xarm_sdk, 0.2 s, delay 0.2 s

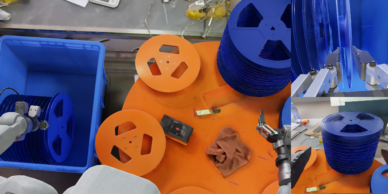R 539 -315 398, 92 29 -27, 29 -96 -3, 100. L 359 520 -99, 33 -7 -94, 25 -96 16, 18. Camera -24 -82 1567, 36 13 -92, 34 -94 0
right.set_servo_cartesian([539.4, -314.9, 397.9, -173.1, -74.4, 10.3])
right.set_gripper_position(850)
left.set_servo_cartesian([359.2, 519.8, -98.9, 170.5, -17.2, 17.4])
left.set_gripper_position(153)

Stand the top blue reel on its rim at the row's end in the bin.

left.set_servo_cartesian([359.8, 522.3, -128.9, 170.5, -17.3, 17.5])
left.set_gripper_position(0)
